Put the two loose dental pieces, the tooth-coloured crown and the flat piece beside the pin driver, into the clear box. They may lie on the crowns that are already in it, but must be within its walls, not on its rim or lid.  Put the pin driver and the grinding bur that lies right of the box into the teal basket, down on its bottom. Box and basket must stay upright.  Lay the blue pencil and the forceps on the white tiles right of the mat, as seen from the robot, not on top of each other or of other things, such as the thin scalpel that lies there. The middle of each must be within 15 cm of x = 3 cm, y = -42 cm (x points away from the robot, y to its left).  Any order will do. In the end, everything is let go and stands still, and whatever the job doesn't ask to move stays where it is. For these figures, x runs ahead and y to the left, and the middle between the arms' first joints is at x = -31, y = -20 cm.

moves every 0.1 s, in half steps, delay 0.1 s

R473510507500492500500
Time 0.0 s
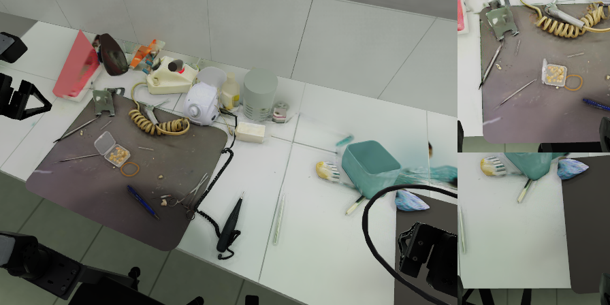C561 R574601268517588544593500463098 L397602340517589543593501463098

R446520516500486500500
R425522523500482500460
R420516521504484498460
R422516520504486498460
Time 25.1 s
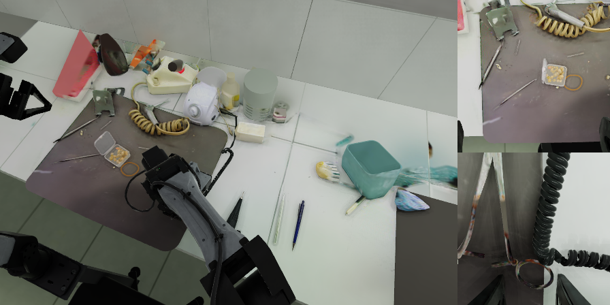C561 R471675302502600499592498460037 L397602340516589543593501463098

R513524495496500495500
R513526495493500494500
R500500500500500500500
R500500500
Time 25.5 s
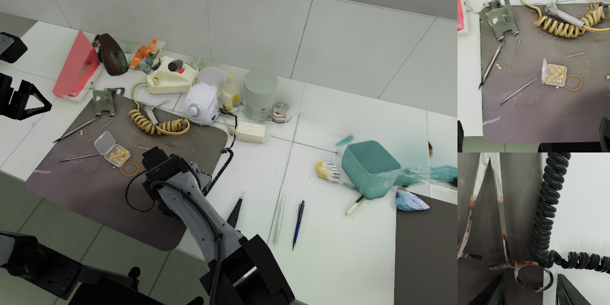C561 R471675302502600498592497460037 L397602340516589543593501463098

hold
hold
R502502499500500500495
R502502499500500500495
R502502499500500500493
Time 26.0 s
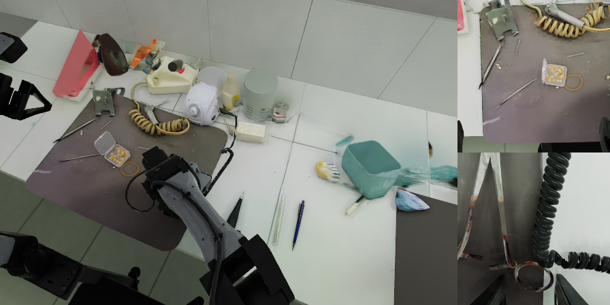C561 R471675302502600498592497460034 L397602340516589543593501463098

R502502499500500500493
R503502497499500498493
R503502497499500498493
R503502497497500499493
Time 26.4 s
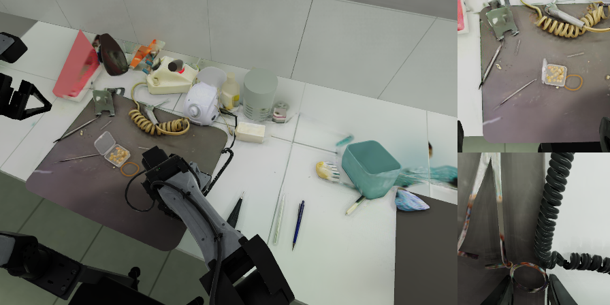C561 R471675302502600499592498460026 L397602340516589543593501463098

R503502497497500499495
R503502497499500498495
R503502497499500498506
R503502497
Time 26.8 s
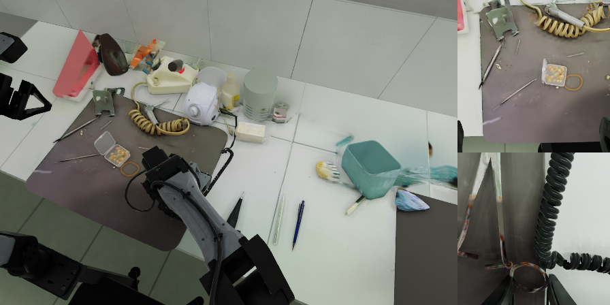C561 R471675302502600499592498460025 L397602340516589543593501463098

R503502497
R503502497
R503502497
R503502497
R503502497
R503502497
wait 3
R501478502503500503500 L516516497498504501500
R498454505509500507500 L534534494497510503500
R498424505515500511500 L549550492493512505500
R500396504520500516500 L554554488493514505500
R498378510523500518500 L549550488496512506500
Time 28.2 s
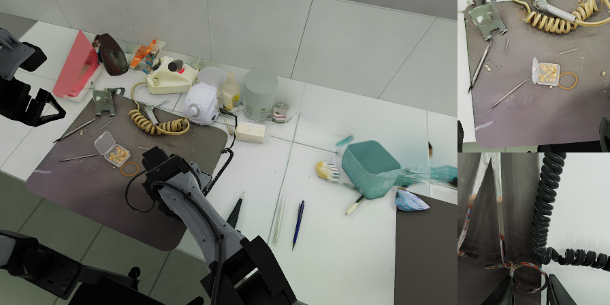C561 R471673301501600500592499460025 L404608339518590539590501457098

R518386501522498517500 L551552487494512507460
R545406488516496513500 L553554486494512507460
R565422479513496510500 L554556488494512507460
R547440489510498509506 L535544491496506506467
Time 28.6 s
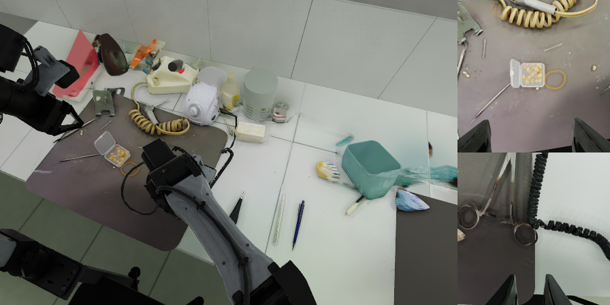C561 R475659300495600508592508461021 L413616337520592535585501448053

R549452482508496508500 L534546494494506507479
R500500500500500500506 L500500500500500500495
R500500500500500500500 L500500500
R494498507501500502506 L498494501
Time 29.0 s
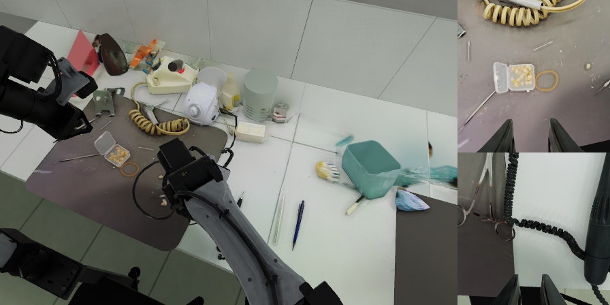C561 R481655299495599510592509461016 L418621336520593532584501445026

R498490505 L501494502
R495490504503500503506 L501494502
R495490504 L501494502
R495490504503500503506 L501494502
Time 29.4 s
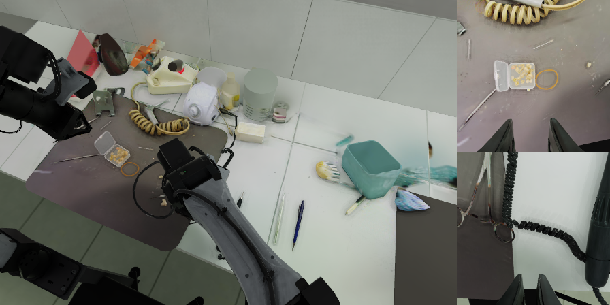C561 R481656299495599509592508461011 L417621336519593532584501445026

R495490504 L501494502
R495490504503500503506 L501494502
R495490504 L500494500
R498490505503500503506 L500494500
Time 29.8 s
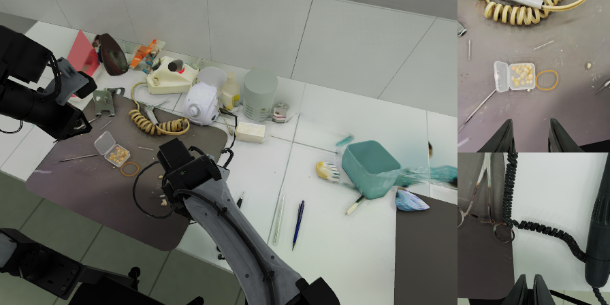C561 R481656299495599509592508461006 L417621337519593532584501445026

R498490505 L500494500
R495490504503500503506 L500494500
R495490504 L500494500
R495490504503500503506 L500496500
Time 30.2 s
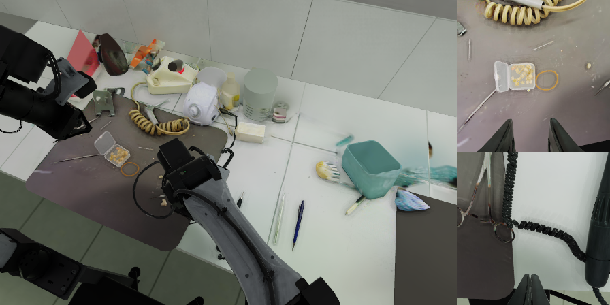C561 R481656299495599509592508461001 L417621337520593532584501446026

R497490503
R497490503
R497490503
R497490503
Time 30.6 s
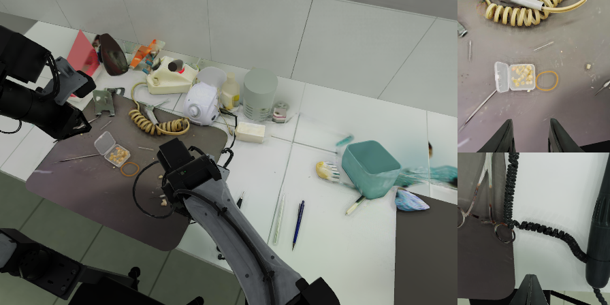C561 R481656299495599510592508461000 L417620337520592533584501446026

R495486524507506501514
R493482544513512499514
R489476572518522497508
R491482582521528493500
R497492569517526493500
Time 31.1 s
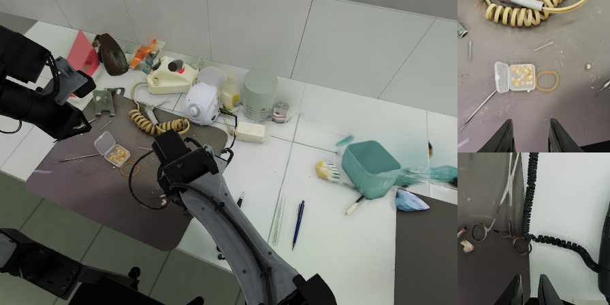C561 R479652306495598517590512458014 L417620337520592533584501446026

R502496571516528491509
R501498580518530490509
R501500578518528490500
R505524563511526489500
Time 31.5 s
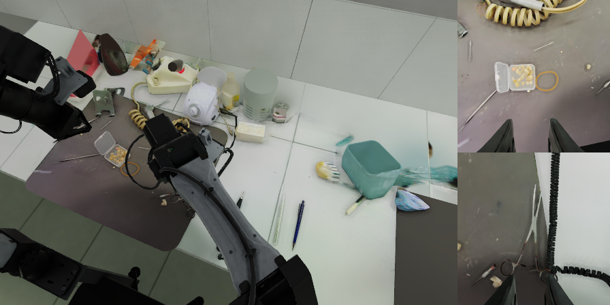C561 R477651318502596527585513448022 L417620337520592533584501446026

R509540551504522490500
R509548542502518488500
R512538528501514491500
R512530517499510494500
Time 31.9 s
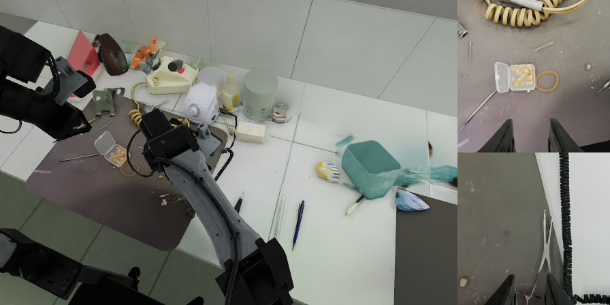C561 R476658325509596528581509442022 L417620337520592533584501446026

R511524511498508494500
R510524509496506495500
R509530507496506495500
R510528504497504497500
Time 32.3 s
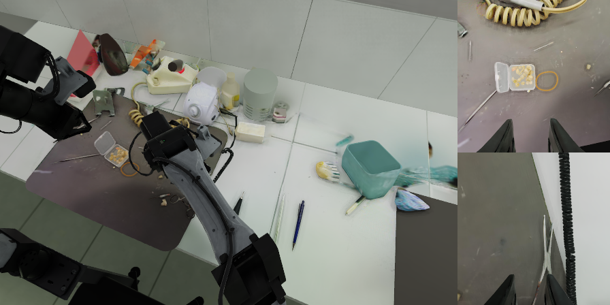C561 R476661326512596527580507440022 L417620337520592533584501446026

R510524504497504497500
R512522502497504497500
R512522502497504497500
R512522502497504497500
R508522499495502498500
R502522495
R502522495
R503520497
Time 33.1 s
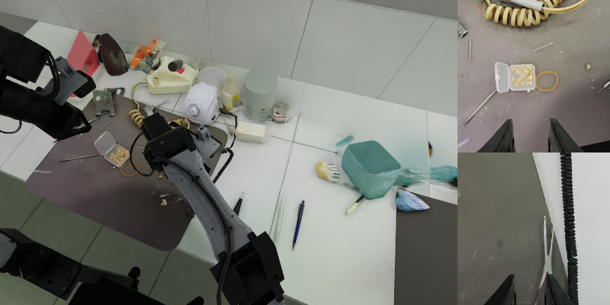C561 R476663326513596526580506440022 L417620337520592533584501446026

R503518497
R503516497
R501514497
R503514497
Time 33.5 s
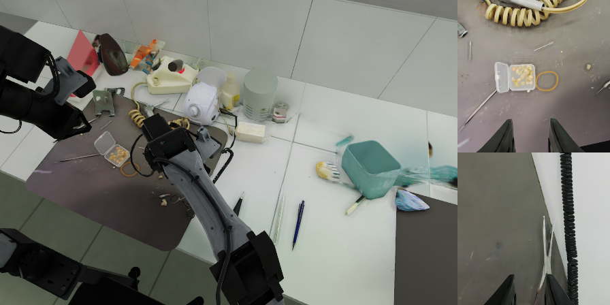C561 R476664326513596526580505440022 L417620337520592533584501446026

R501512497
R503514497
R503512497
R503512497
R503512497
R503512497
R503512497
R503512497
R501512497
R502510499
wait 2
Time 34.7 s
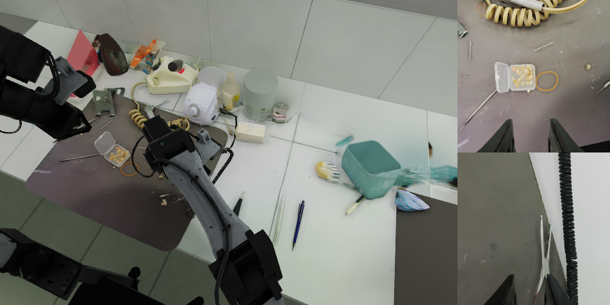C561 R476666326514596524579504439022 L417620337520592533584501446026

R498496501
R498496501
R498496501
R498496501
R498496501
R499496503
R499496503
R503500501
R506504499
R509508496496502502500
R513502495
R512496497498502501500
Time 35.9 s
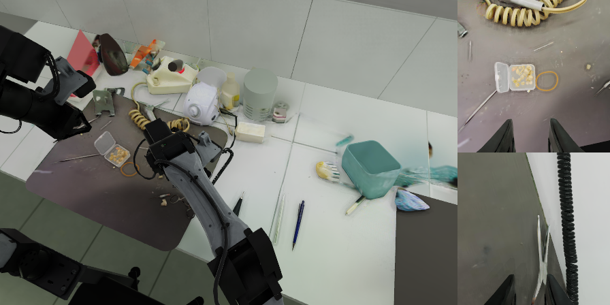C561 R477668326515596523579502439022 L417620337520592533584501446026

R513498495
R509498496
R509500496498502501500
R507492497
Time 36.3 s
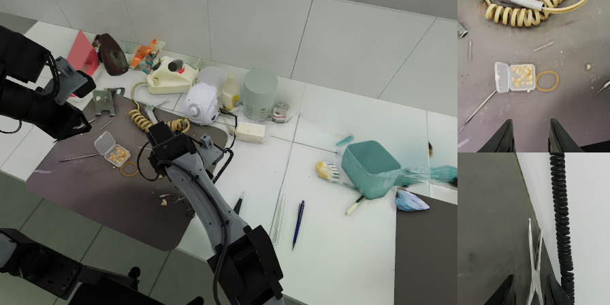C561 R478672325516597520579500438022 L417620337520592533584501446026

R504492500499500503500
R504494498
R504498498498500501500
R504504498
R504504498
R505510496496500500500
R507516495
R507518495
R506522493493500499500
R508526492492500497500
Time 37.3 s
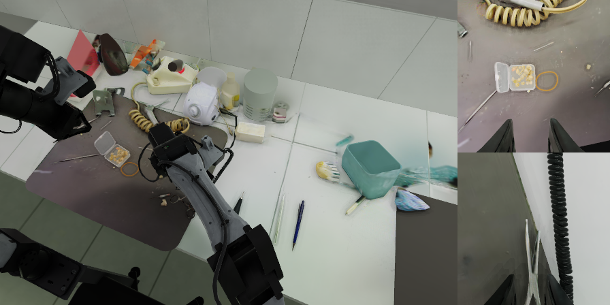C561 R479673325517597520579499438022 L417620337520592533584501446026

R507524495493500499500
R506520498
R500500500500500500500
R500500500
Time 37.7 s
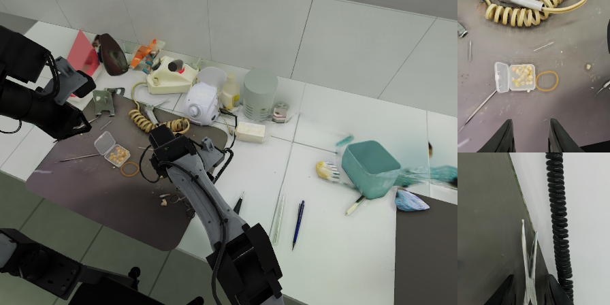C561 R479674324517597519579498438022 L417620337520592533584501446026

hold
R498500505
R499500503503500501495
R499500503503500501495
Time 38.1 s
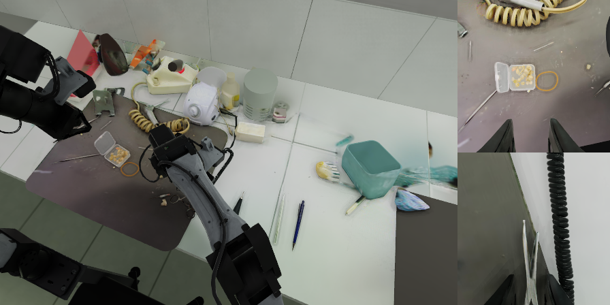C561 R479674324518597518579497438022 L417620337520592533584501446026

R502500499500500500493
R503502497500500500493
R501502497500500500493
R502506495498500501493
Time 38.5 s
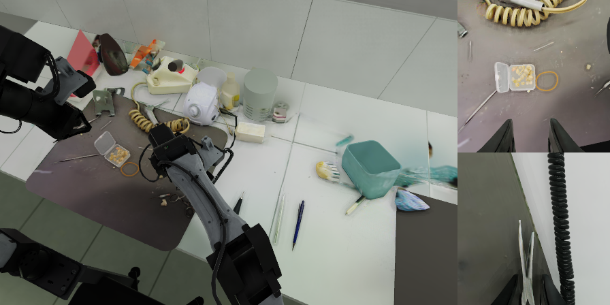C561 R479674325518596520579498438015 L417620337520592533584501446026

R501506493498500501495
R501506493496500502495
R501504493496500502495
R501502493496500502495
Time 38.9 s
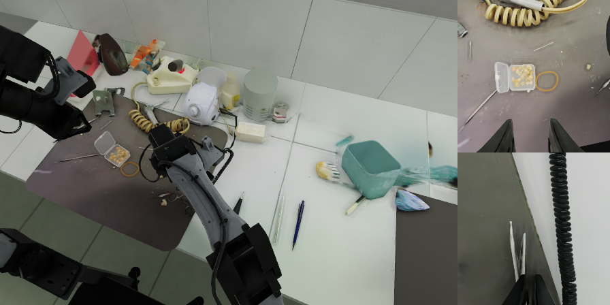C561 R479674325518596520579498438006 L417620337520592533584501446026

R501502493496500502495
R501502493498500501495
R501502493498500501506
R501502493
R501502493
R501502493
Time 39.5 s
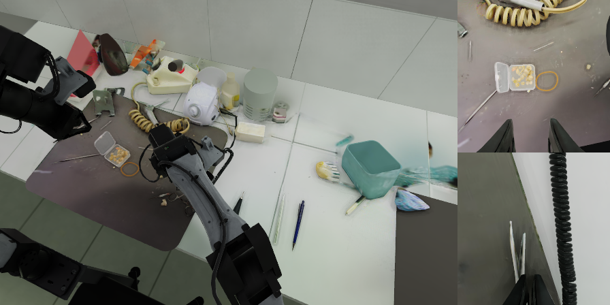C561 R479674325518596520579498438006 L417620337520592533584501446026

R501502493
R501502493
R501502493
R501502493
R501502493
R499494494498500501514
R500486496499500503505
R497466499505500507500
R494444502508500509500
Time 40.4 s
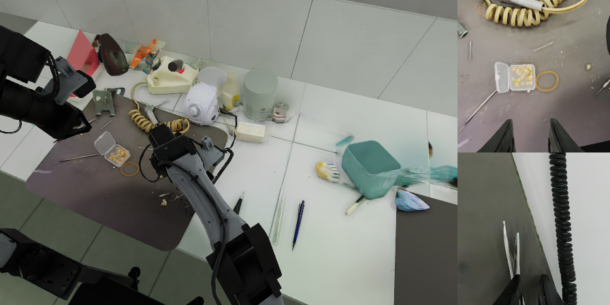C561 R479674325518596520578498438013 L417620337520592533584501446026

R499416498511500511500
R499390498517500514500
R501386497517500514500
R513394479511502515530 L513510495499508503500
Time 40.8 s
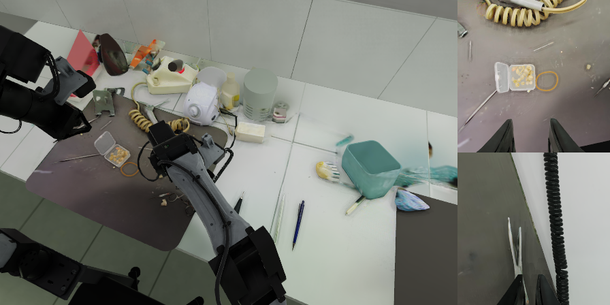C561 R479667325516596523579502438011 L417620337520592533584501446026

R528414460504502514530 L528520488500516504500
R537428449498502512514 L535528485498520505500
R543434443497504512500 L542542476496526510500
R545440437494504511500 L547550473497532512500
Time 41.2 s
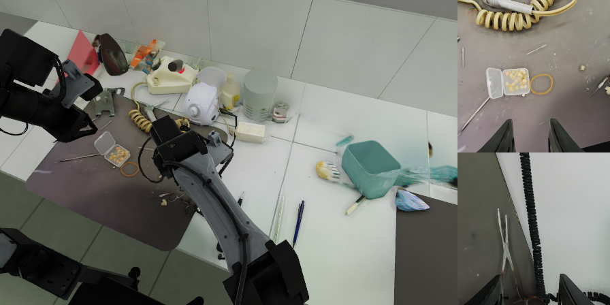C561 R484657319513596523578505437040 L422621335522592533580502441026

R544448434492504512500 L550556474495534515500
R545456431491502510500 L550562474495534515512
R547462426489502509500 L552566474494536518512
R547466426489502509500 L549564473494534518506
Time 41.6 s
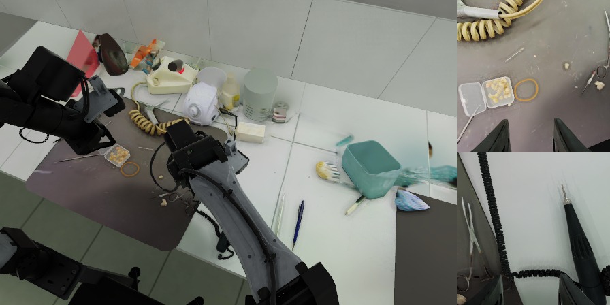C561 R491652309511598517576503435040 L431627331525592529569504428035

R547468426487502510500 L553566471496536517500
R548470423487500510500 L555568470496538517500
R539474433489500509500 L547564472496534517500
R534474438491498508500 L547564473495536519500
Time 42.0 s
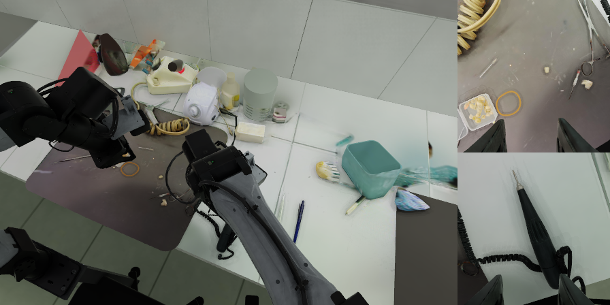C561 R499649298509599510574500432040 L441635327525594524554507416038

R533478440490498507500 L551566472497538519500
R529480446490498507500 L547562473496536517500
R517484464496498506500 L547564472496536517500
R508486477499496507500 L548568471497536519500
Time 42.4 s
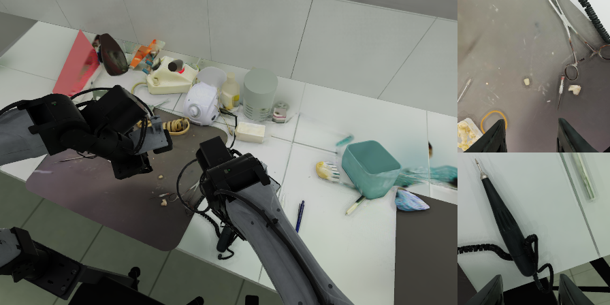C561 R504647291509600504573497432040 L450643323524595519538508408038

R503488481501496506500 L547566472496536517500
R503488486501496506500 L539568475494532518500
R503488486 L535564481496528517500
R503488486 L533560481495526515500
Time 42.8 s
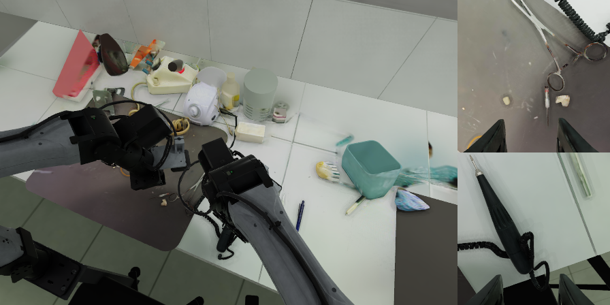C561 R505647290508600503573496432040 L456653319518598512522508403038

R503488486 L529548487497522512500
R505486485 L519538494496516510500
R505486487 L514534496498512510500
R503486488 L509532496498508510500
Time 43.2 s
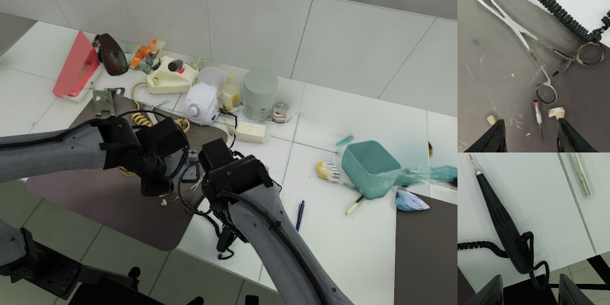C561 R505647290508600503573496432040 L459660317513599508514506401038

R503486488 L509528496497508508500
R503486488 L507526497497506508500
R503486488 L507526497497506508500
R503486488 L506526498497506508500
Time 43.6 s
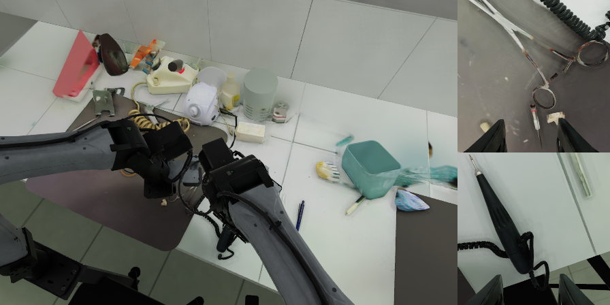C561 R505647290508600503573496432040 L459663317510599506512505401038

R503486488 L506526498497506508500
R503486488 L506520498498506505500
R502488490 L507514497500504504500
R499494494 L507510497
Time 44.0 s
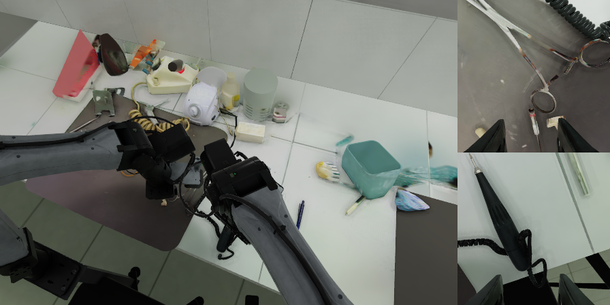C561 R505646289506600504574498432040 L459666317507600505512504401038

R500502496 L507510497
R501504497 L506510499
L506510499
L504510498
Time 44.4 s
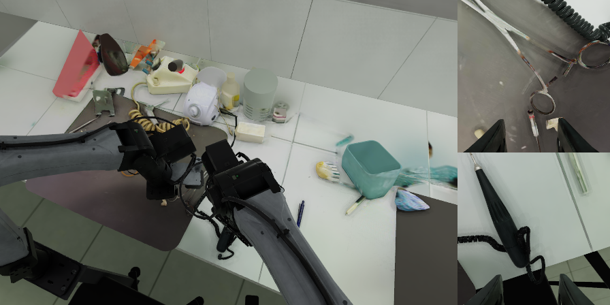C561 R505645288506600504574498433040 L459666316507600505511504401038

L504506500
L504506500
L504506500
L504508498
L504508498
L502506499
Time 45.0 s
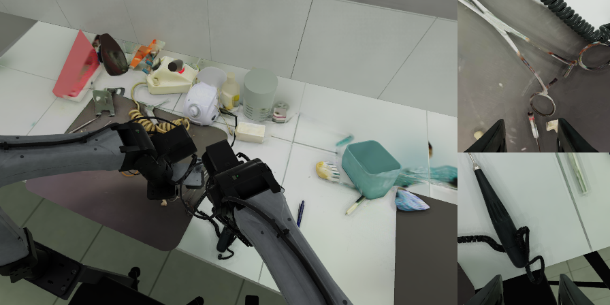C561 R505646288506600503574498433040 L460667316507600505511504401038

L502504499
L503504501
L503504501
L503504501
L502504499
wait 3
L501506497496502502500
L502510495
L501512493494500502500
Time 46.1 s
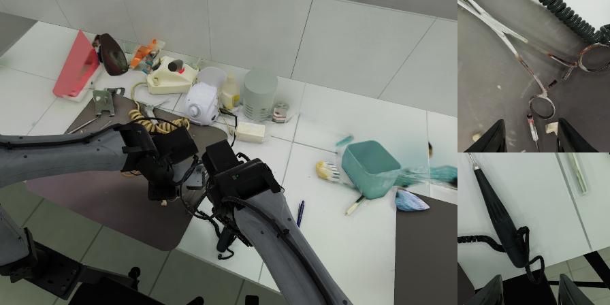C561 R505646288506600503574498433040 L460667316506600505510504401038

L500514489493498503500
L501516491493498505500
L498516490493498505500
L496512491494498502500
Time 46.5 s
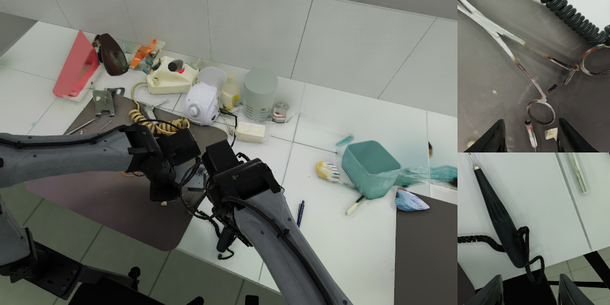C561 R505646288506600503574498433040 L460670316504600503510503401038

L494512492493498505500
L493516490493498505500
L494516492493498505500
L493516490493498505500
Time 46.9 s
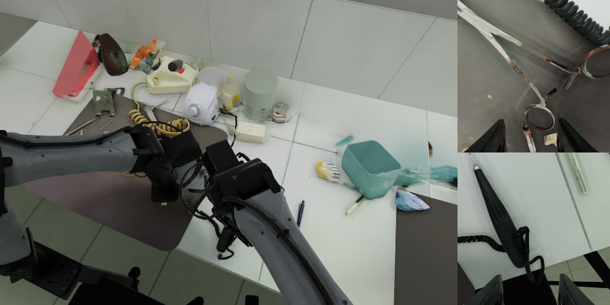C561 R505646288506600503574498433040 L460672316502600502510502401038

L493516490493498505500
L493514490493498505500
L493514490493498505500
L493516490493498505500
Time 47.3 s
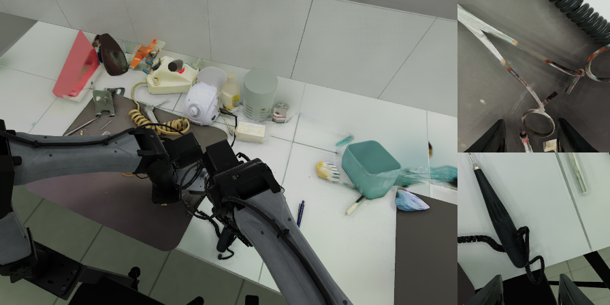C561 R505646288506600503574498433040 L459674315499600501510501400038

L494514492493498505500
L493514490493498505500
L492520491493498505500
L500500500500500500500
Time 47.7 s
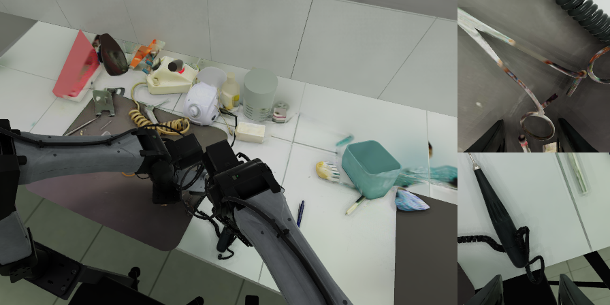C561 R505646288506600503574498433040 L459675315498600500510500400038

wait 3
L499502498500500500495
L499502498500500500495
L499500498498500501493
L499500498498500501493
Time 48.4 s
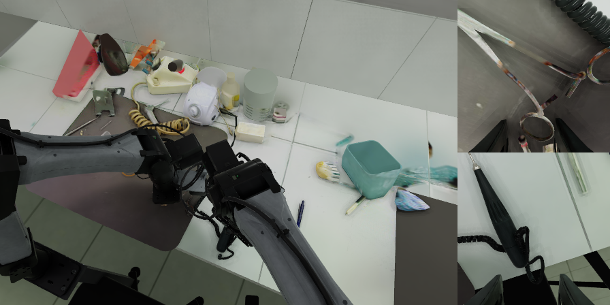C561 R505646288506600503574498433040 L459675315498600500510500400032

L499500498498500501493
L497502499498500501493
L497502499498500501493
L497502499498500501493
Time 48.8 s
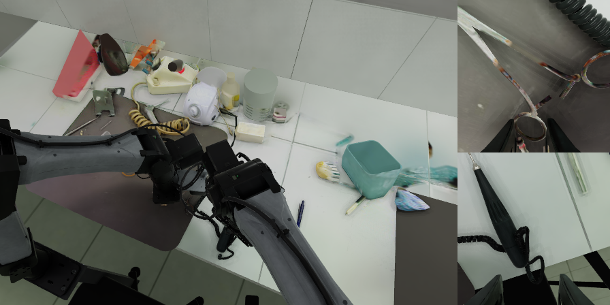C561 R505646288506600503574498433040 L459675315499600500510500400023

L497502499498500501495
L497502499498500501495
L497502499498500501506
L497502499
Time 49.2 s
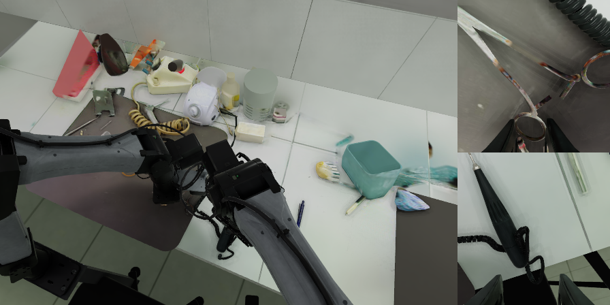C561 R505646288506600503574498433040 L459675315499600500509500400022

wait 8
L500498485
L504496472
L505496461500492500500
L506498447500486500500
L498498444500476500500
L488496442500468500500
L485496443500464500500
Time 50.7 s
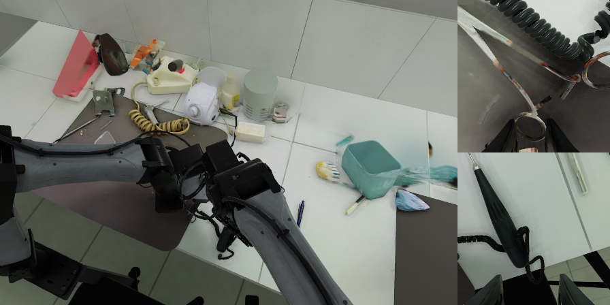C561 R505646288506600503574498433040 L461675309498600500514500401022

L482496447500460500500
L481496456500464500500
L481496460502466499500
L484496472501476497500
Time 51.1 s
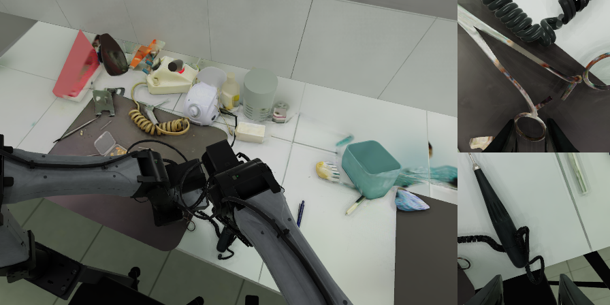C561 R505646288506600503574498433040 L460675302497600500529501404022

L487496479501482497500
L490496487502488499514
L491496489502492499512
L491496489502494499506
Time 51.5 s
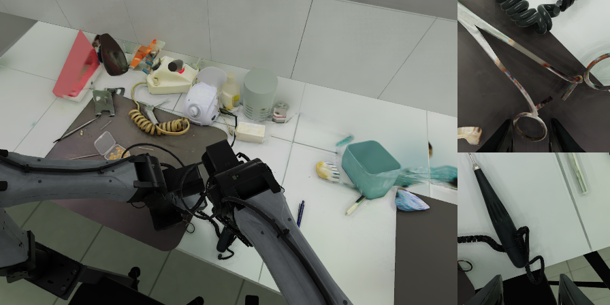C561 R505646288506600503574498433040 L459675300497600500536501407031

L492496491
L492496491
L492496491
L492474491
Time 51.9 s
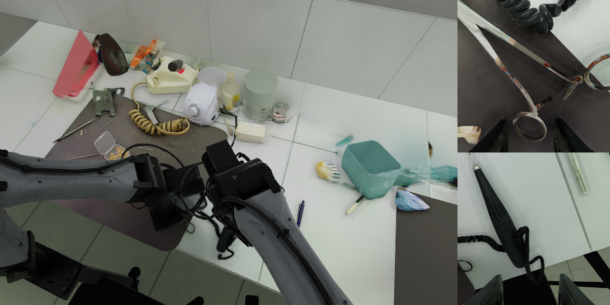C561 R505646288506600503574498433040 L459675300497600500537501407034

L493452490
L496424495
L511398506506498489500
L523398512508498483500
